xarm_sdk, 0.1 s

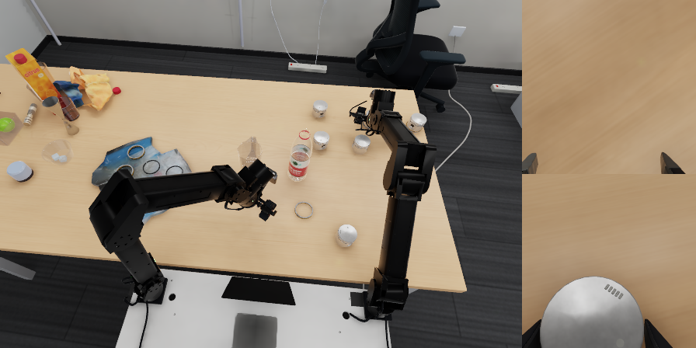R 644 -369 37, 71 -21 -67, -27 -96 1, 58. L 264 37 49, 34 -23 -91, -56 -83 0, 72. Camera -158 1 867, 54 3 -84, 6 -100 1
right.set_servo_cartesian([644.0, -368.9, 36.6, 179.2, -47.6, -15.0])
right.set_gripper_position(562)
left.set_servo_cartesian([263.8, 36.6, 49.1, 179.9, -24.5, -34.0])
left.set_gripper_position(700)

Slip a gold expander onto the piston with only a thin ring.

right.set_servo_cartesian([643.2, -368.9, 34.0, 179.1, -47.1, -15.0])
right.set_gripper_position(707)
left.set_servo_cartesian([265.2, 61.3, 52.0, 180.1, -24.9, -30.0])
left.set_gripper_position(702)
